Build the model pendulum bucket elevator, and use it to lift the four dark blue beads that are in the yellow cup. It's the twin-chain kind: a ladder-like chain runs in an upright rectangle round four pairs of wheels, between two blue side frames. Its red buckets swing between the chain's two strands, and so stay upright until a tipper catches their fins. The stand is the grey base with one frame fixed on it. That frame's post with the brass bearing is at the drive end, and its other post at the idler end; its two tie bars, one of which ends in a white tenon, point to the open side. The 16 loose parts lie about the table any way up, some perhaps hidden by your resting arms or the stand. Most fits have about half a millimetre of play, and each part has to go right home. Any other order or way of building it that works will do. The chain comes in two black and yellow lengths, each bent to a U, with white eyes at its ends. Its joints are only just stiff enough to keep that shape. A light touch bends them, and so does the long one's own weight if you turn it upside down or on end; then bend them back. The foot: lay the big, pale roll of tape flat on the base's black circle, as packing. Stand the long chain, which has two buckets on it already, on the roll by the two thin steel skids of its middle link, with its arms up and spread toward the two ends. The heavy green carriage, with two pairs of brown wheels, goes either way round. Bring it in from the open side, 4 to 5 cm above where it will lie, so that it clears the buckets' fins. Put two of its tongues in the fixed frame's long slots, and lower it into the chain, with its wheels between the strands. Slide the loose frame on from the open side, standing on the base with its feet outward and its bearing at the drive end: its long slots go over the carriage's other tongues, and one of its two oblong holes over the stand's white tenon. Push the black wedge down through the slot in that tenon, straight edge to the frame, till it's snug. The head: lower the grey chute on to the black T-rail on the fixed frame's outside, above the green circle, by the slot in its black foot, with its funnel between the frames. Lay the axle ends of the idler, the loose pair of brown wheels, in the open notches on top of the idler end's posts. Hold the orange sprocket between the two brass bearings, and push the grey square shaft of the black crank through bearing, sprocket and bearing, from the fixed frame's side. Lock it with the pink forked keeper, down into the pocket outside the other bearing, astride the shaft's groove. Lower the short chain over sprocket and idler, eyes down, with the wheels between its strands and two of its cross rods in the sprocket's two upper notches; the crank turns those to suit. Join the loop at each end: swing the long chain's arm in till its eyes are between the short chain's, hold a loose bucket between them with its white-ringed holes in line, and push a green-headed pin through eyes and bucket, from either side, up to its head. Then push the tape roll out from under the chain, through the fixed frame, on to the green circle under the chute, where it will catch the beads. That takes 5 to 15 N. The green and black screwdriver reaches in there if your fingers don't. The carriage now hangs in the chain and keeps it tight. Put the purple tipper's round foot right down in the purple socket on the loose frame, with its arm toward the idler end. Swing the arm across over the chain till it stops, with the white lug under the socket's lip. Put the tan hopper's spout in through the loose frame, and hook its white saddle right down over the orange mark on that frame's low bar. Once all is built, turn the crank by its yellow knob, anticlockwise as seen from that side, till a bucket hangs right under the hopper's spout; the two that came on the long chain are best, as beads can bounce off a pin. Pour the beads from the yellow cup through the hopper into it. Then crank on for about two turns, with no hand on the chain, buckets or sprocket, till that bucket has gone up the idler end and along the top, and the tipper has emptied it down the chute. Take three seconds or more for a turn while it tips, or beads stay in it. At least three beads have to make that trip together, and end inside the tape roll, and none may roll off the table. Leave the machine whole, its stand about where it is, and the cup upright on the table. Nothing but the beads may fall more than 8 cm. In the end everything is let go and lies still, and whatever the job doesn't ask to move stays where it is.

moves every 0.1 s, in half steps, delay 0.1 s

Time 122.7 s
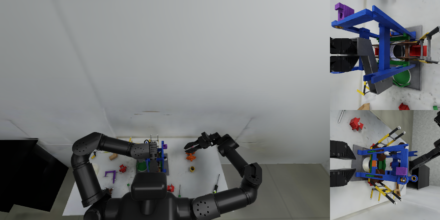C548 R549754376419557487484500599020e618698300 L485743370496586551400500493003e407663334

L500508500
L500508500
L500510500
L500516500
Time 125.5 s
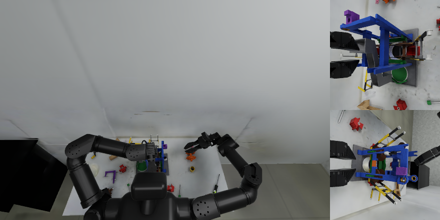C548 R549754376419557487484500599020e618698300 L482735364499587550400504491031e401661330

L431514495492494483521
L430516494491494485510
L430516494491492485500
L435526486492490487500
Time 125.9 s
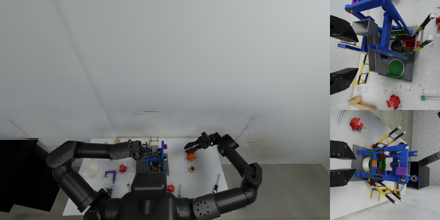C548 R549754376419557487484500599020e618698300 L469736364506589546402514486061e384668322

L438534481490488489500
L443538477489490491500
L447542475489488491500
L450548470490488493500
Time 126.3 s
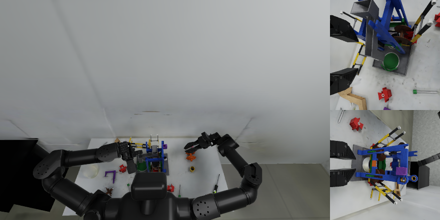C548 R549754376419557487484500599020e618698300 L455742360510591541405521477061e369678310

L453550466489488495500
L453550466489486495500
L451552465489486495500
L454550465489488495500
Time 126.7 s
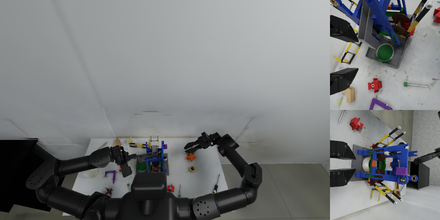C548 R549754376419557487484500599020e618698300 L445751355511593536409524466061e361688300

L454550465489488495500
L451550465491486496500
L454550465489486495500
L455550463489488495500
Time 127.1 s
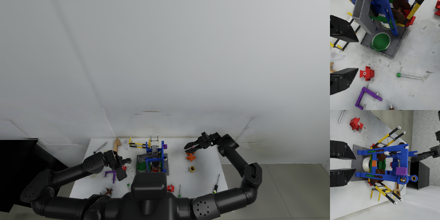C548 R549754376419557487484500599020e618698300 L436760349511594532414525456061e356698287

L452550464491488496500
L452548464489486495500
L453542459490488501500
L448538456491490506500
